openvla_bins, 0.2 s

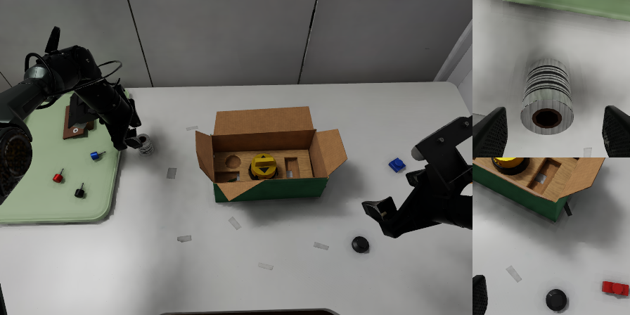R 242 56 530, -30 1 95, 85 -45 27, 88. L -230 -54 782, 25 48 84, -20 -83 53, 56. Camera 698, 0 -53 -85

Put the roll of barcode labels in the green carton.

128 128 128 128 128 128 224 131 135 134 128 128 128 143
